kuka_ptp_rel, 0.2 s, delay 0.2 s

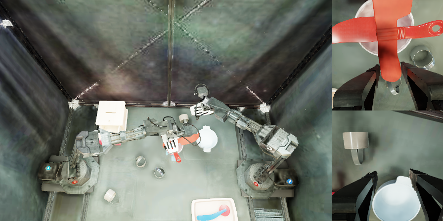R joints -44 7 10 -9 60 36, 317 -176 145, 25 6 -97, 25 -97 0, 43. L joints 16 26 -24 -1 87 -2, 131 4 171, 0 0 -100, -95 -30 0, 27. Camera -220 5 1233, 45 1 -89, 2 -100 0

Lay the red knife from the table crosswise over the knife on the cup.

R: GRIP(44.1)
L: PTP_REL {A1 0.06, A2 -1.77, A3 4.74, A4 0.01, A5 -3.03, A6 -0.02}
L: GRIP(16.7)
